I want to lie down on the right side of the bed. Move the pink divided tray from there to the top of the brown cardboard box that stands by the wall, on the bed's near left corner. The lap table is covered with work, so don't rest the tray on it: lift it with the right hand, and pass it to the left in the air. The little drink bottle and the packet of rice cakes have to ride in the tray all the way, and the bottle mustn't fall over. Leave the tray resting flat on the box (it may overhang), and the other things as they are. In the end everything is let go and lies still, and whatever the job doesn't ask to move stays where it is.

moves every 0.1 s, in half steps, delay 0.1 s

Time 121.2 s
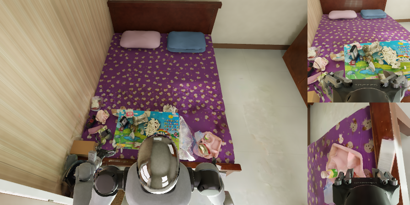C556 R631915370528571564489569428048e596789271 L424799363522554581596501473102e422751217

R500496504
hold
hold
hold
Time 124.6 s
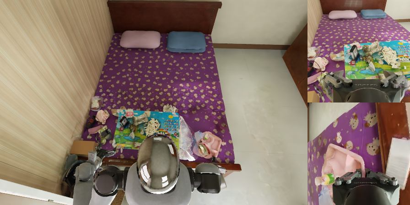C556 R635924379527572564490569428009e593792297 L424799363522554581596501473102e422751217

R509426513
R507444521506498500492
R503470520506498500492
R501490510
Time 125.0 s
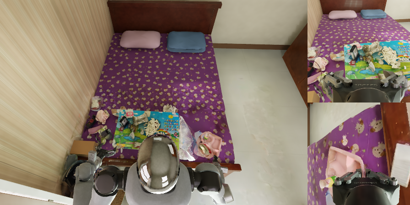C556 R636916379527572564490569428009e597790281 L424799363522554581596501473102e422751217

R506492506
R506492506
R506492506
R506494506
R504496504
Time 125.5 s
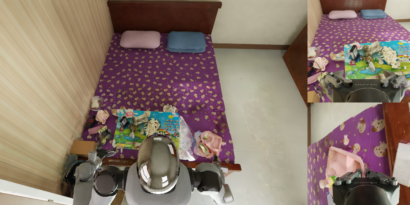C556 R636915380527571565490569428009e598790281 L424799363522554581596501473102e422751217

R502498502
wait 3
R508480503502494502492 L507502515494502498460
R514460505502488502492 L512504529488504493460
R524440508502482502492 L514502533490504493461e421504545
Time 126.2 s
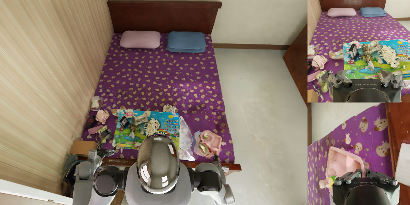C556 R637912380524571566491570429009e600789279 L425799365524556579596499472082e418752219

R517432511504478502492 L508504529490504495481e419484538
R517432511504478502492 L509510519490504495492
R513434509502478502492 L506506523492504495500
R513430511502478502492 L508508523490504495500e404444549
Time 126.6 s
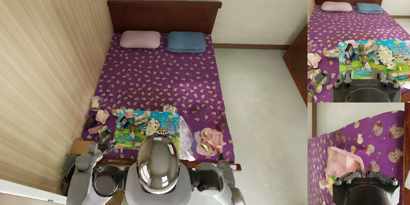C556 R641899382512570570500571429009e610782273 L427799371529560575595492470053e403751228

R511432513504478502492 L507508521490504497500e414444550
R509432515502476502492e535466488 L507510519488504497500
R505432512500474502492e537464493 L507510521488502495500
R509432515502478500492 L506506523492502495500
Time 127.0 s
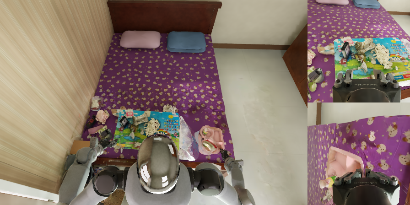C556 R643886384498569572511572431009e619774270 L429800376533564569594486468053e387742238

R507432517502476500492 L506508523492504495500e450464555
R499432518502474502492 L506508525490504495500e448460562
R501434518502476500492 L502508522490502497500
R500500500500500500492 L500500500500500500500
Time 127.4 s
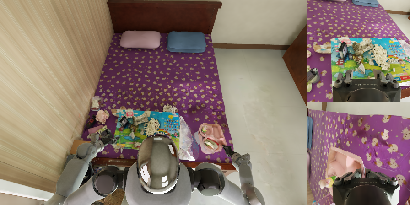C556 R644871387485568572522573435009e626767271 L431800380536565567593482468053e380738246

R500500500500500500492 L500500500500500500500
R488500493498494502492
R506488504
hold
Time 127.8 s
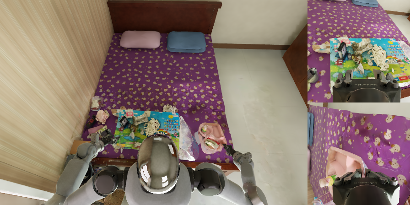C556 R644870387483568571523573436009e628765271 L432800380536565567593481468053e381739246

hold
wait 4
R496488504500494502492 L522520502504490494500
R495474508500488502492 L544538501509480491500
R503468512500488498492 L557540494509480489500e505502492
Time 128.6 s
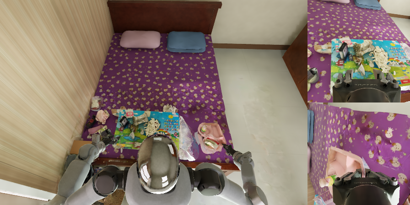C556 R643868387480568571525573436009e629764272 L433803380533563571594480473053e382740245

R495456518500482498492e540452525 L560530504509480489500e493500512
R474444522500472500492e548440537 L560536504505480488500
R480446523500474498492 L554526506503484488500
R472454524500476500492 L549520511501486488500
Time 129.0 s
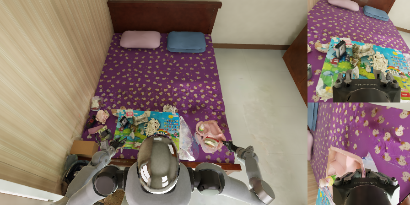C556 R640859391470568567534573441009e636755278 L443810381526557578596474487053e384745245

R458456525498472500492 L549516521503484486500
R464456528500474500492 L545516519501486488500
R460460525500476498492 L539516521499488490500
R452468521498476498492 L538512527499488490500
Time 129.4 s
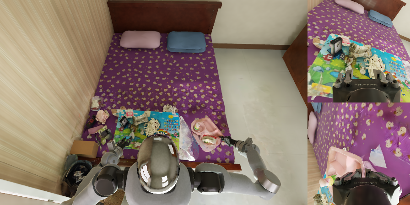C556 R632850395458568560544573448009e642745288 L452814385522554581594466497053e390757247

R446464526500474500492 L538512525497490488500
R448466526500476500492 L536510525495492488500
R446470524500476498492 L532510528495494490500
R442470524500476498492 L534506530495496490500
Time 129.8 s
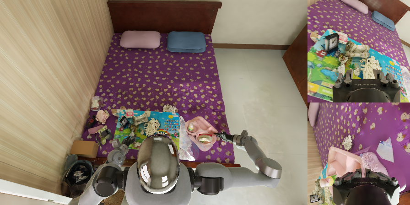C556 R621844400448568551553573456009e645735300 L459816390521555581591458505053e397768252

R440472526500478500492 L530506530493498491500
R438476528500480500492 L528504530493500491500
R434478527500478500492 L524504532493500491500e496520552
R434476525500478500492 L522504530491502491500e482510561
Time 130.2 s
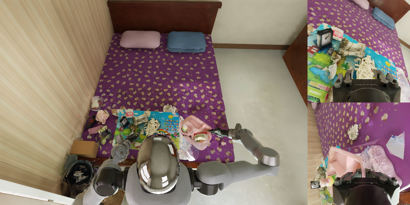C556 R609839404441568542559573465009e644728312 L466818397524558578587452509053e402776260

R436480526500480500492 L518502531490506493500
R436480524500482500492 L518502531490508493500
R434484521500482500492 L514502533490508495500e473494568
R432482523500480500492 L512502533488510495500e461482575
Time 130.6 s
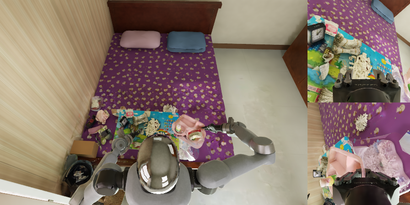C556 R596836408435569533563573474009e641723324 L471818403531562572585448508053e399779272

R432484521500480500492 L508500533488512495500
R434486523502482500492 L506500530488514495500
R436488522500484500492 L504502530488516495500e467472572
R436490520500484498492e462480559 L500502532488514495500e459460575
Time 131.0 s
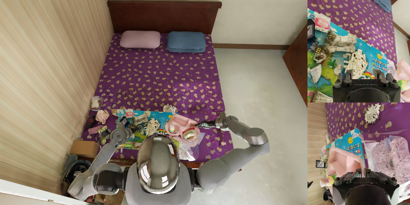C556 R582833412431568524566573483009e635719335 L474818409542567562583444505053e394776287

R434488523502482498492 L496502530488516497500
R432488521500482500492 L498500526488520497500
R434490519500484500492 L494498530488518497500e454426587
R436490520500484498492 L490500531486518497500e439388602
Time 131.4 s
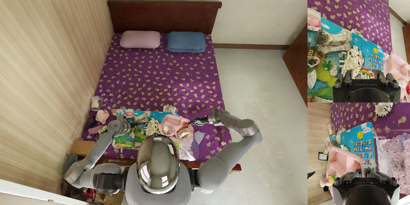C556 R568831416428568515568573491009e627717347 L476817414552570549581441498053e388767303

R434492519500484500492e442482558 L484502529486520497500
R434492519500484500492 L480502529488520497500
R436494520500484498492 L478502529488520497500
R436494520500484498492 L474500526488520497500e508344611
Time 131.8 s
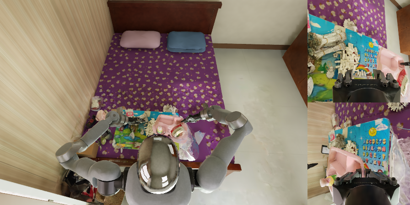C556 R555829419427568507568573499009e615714357 L476816419563570534577436491053e379743324

R434492519502484498492 L470498528488520499500e534338617
R434494519502486498492 L462492533490520497500e563334625
R434494519500486500492 L453488539490520495500e592344625
R435494517500484498492e403494543 L443486544492520497500e612368616
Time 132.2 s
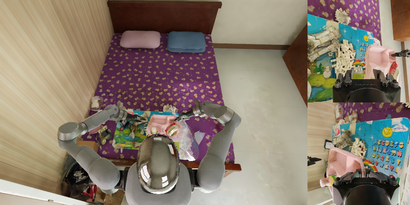C556 R541828422426568499567574506009e601713366 L477815422571568518571431486053e385718344

R447498516502486496492 L463506542498510502500e594426583
R459498515502490498492 L492526533502502506500e557480544
R469498512500494498492 L518538501
R481502507 L520524499
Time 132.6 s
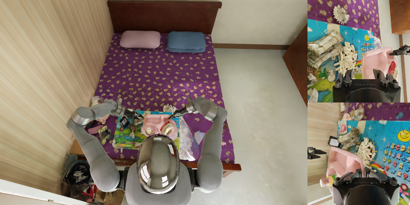C556 R530827425427568493567574512009e586712373 L474817427572568512569430483053e401705359

R494502504 L516518501
R502498506 L518514503e531492520
R502496506 L518514501e535488520
R500496504 L508514501
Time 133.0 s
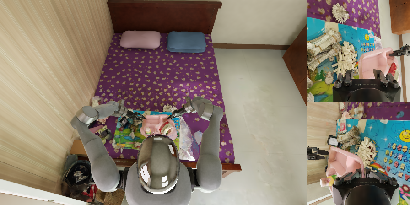C556 R528827425428569492568573513009e582712374 L478821428572568512569430483053e405706362

R500496504 L506510500
R500498504 L510510499
L512510499e525492514
L510510501e527492514
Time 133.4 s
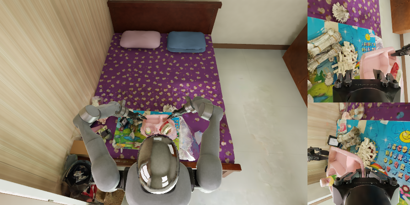C556 R529827425428569492567573513009e582712374 L480823428572568512569430483053e408706364

L506510500
L502504500
L502502498
hold
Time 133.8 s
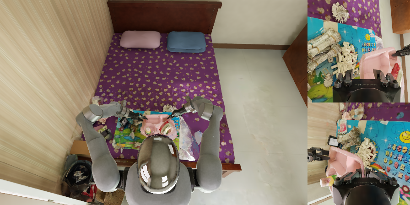C556 R529827425428569492567573513009e582712374 L481824428572568512569430483053e411706366

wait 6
L502506500500500498460
L502510502498500498460
L502512504498502498460
L501508508500502498478
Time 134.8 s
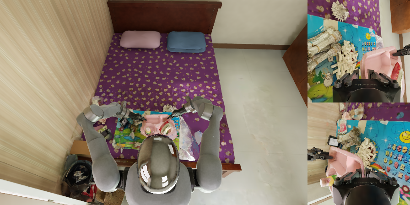C556 R528827425428569492567573513009e582712374 L481826428573568511569429483017e412708366

L502502506500500498490e517500509
L502498504500500500490e514494507
L500496502500500500490
L500496504
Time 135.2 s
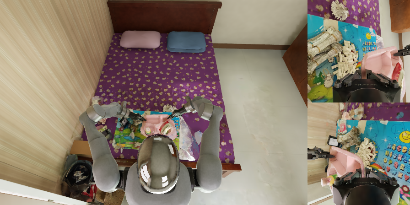C556 R529827425428569492568573513009e582712374 L481827428573567510568429483011e414709367

L502496504
L502496504
L502496502
L502496502
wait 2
R500498500500498500529
R502498500500498500529
R522488502500498498524
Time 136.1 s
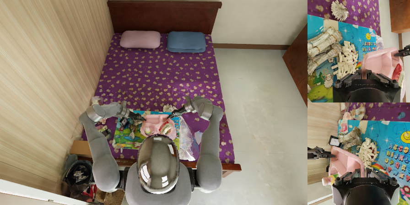C556 R528826425427568492567573513022e582712374 L481826428573567510568429483011e414709367

R540474503500500498507
R551460510 L492498503500496500491e508490503
R558452508 L485496509500492500491e502486500
R556458506 L483498507500494502491
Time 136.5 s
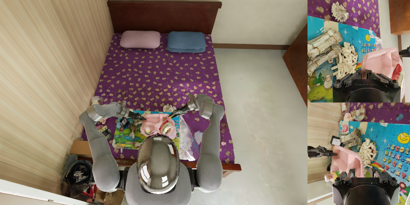C556 R535820426427568492567573513037e582708374 L480826430573567512568428485011e414707367

R554460506 L471494514500486502491
R558458506 L456490525502476502491
R540474505 L444488532502472502491
R516492503 L444490532500472502491
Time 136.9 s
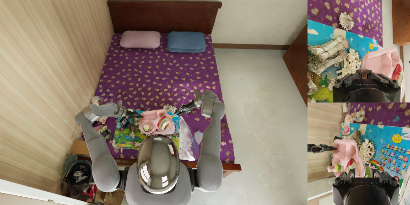C556 R545811428427568492567573513037e582703373 L473823435570567523570429493011e410705365

L454492527500476502491e446504466
L454492529500476502491e441512462
L451490535498472498491
L458492531500476500491
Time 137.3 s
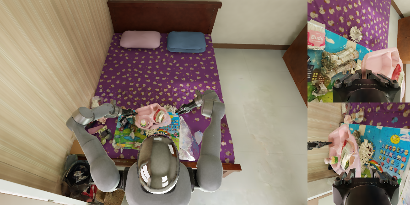C556 R545811428427568492567573513037e582702373 L462821442564568536571430508011e400705358

L452498531500476502491e456518465
L447496534500472500491e449530458
L452496531500476498491
L454498527500476498491
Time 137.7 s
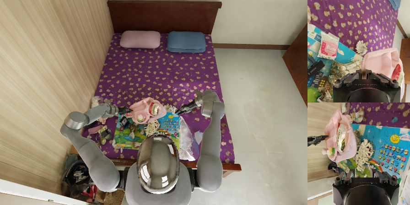C556 R546811428428569492567573513037e582702373 L450820449555569548569430521011e392708352

L444502532500470500491e464528465
L448504524500476500491e463538461
L454504521500476498491
L446502528500470500491
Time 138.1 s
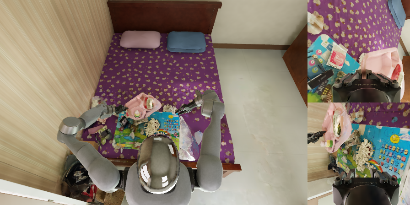C556 R546811428428569492567573513037e582702373 L439821455545568557563430534011e386713346

L452502521500476500491
L455506515500476498491
L445508518500468498491e477548458
L453506511500476500491
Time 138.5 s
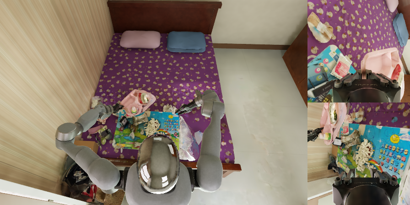C556 R546811428428569492567573513037e582702373 L428821459533568565555430546011e381720339

L457506507500476500491
L447510508500468500491
L458510501500478500491
L458510497500478498491
